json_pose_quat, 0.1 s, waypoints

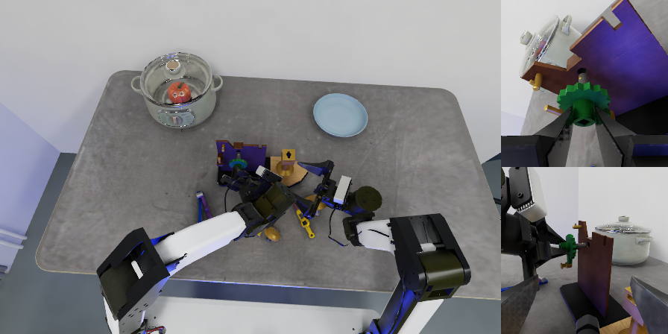R 385 -91 145, 39 92 6, 92 -39 0, 88. L 404 66 141, 85 39 -35, 2 -69 -72, 20. Camera 67 23 820, 46 1 -89, 5 -100 1
{"right": {"position": [0.385, -0.091, 0.145], "rotation": [0.404, -0.572, -0.378, -0.606], "gripper": 0.088}, "left": {"position": [0.404, 0.066, 0.141], "rotation": [0.348, -0.801, 0.184, -0.451], "gripper": 0.020}}

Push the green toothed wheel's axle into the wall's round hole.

{"right": {"position": [0.386, -0.091, 0.146], "rotation": [0.404, -0.574, -0.376, -0.605]}, "left": {"position": [0.411, 0.067, 0.141], "rotation": [0.341, -0.802, 0.177, -0.457], "gripper": 0.000}}
